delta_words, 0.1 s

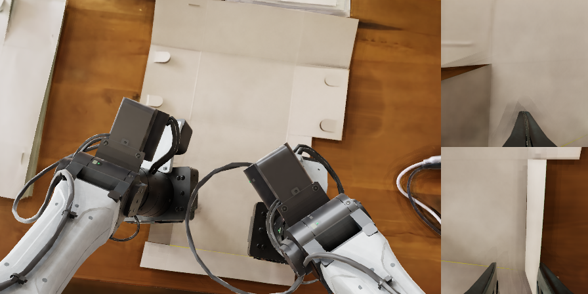R 72 909 54, -17 98 3, 97 18 -15, 30. L -42 935 103, 46 89 -1, 89 -46 -2, 0. Camera 951, 0 98 19, 100 0 0

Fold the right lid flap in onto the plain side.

R left 12 tipleft 1 close 1 L left 6 down 10 near 5 tipnear 1 tipleft 2
